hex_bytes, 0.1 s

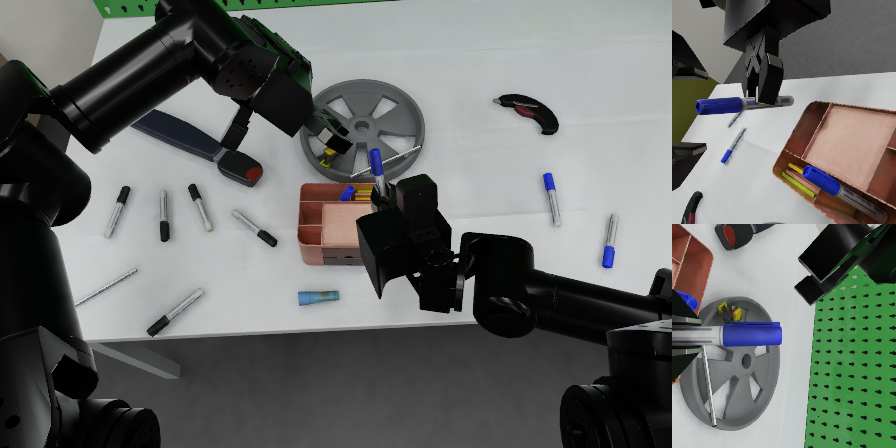R 53 663 398, -28 37 88, 95 2 30, 14. L -15 587 456, 74 62 -26, -10 48 87, 46. Camera 857, -4 89 46, 100 4 0

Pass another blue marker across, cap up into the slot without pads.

8047F37FE805809805FFF7E87FF88580A7D27E492F
